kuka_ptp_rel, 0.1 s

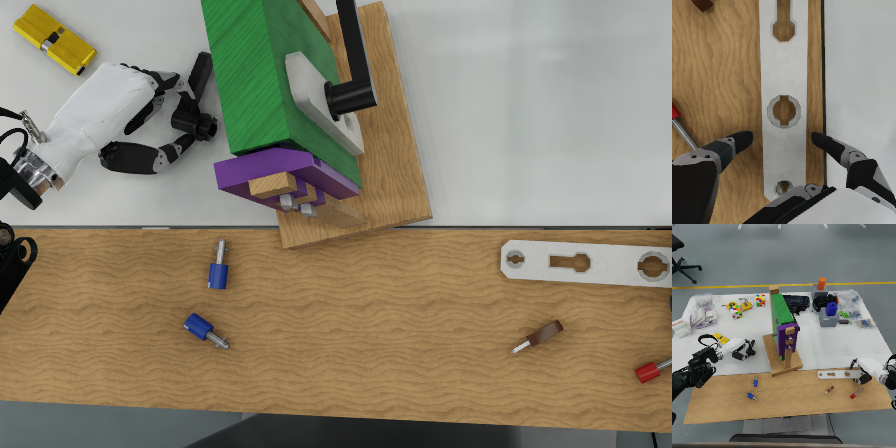R joints 11 -41 40 84 -105 -2 -14, 359 -305 29, 2 27 -96, 100 5 3, 47, tips -3 102 205, -4 169 213, -13 120 143, -34 125 144, -52 130 146. L joints -30 16 -44 -37 109 5 -24, 459 193 17, 5 -62 -78, 96 -18 20, 23, tips 11 114 205, 12 157 210, 20 119 144, 41 125 145, 59 131 146. Camera 317 -162 859, 6 22 -97, 12 -97 -21

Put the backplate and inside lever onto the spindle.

R: PTP_REL {A1 0.13, A2 0.57, A3 -0.04, A4 -0.84, A5 -0.29, A6 -0.08, A7 0.43}
R: GRIP(53.8)
L: GRIP(0.0)
